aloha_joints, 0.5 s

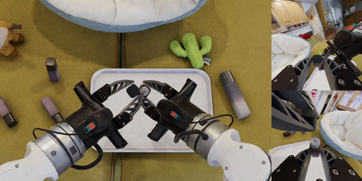R joints -102 -53 80 -102 2 -1 27, 488 -124 121, 73 60 -33, 69 -60 41, 24. L joints 91 -66 -56 -108 7 7 -16, 456 -92 192, 64 -74 -18, -74 -54 -41, 27. Camera 117 -82 895, 44 -2 -90, -5 -100 0
[1.592, -1.158, -0.986, -1.891, 0.122, 0.130, -0.286, 0.30, -1.772, -0.924, 1.397, -1.777, 0.032, -0.015, 0.476, 0.27]

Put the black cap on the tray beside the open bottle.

[1.728, -1.135, -0.992, -1.967, 0.109, 0.187, -0.228, 0.12, -1.808, -0.898, 1.431, -1.823, 0.055, 0.002, 0.487, 0.12]
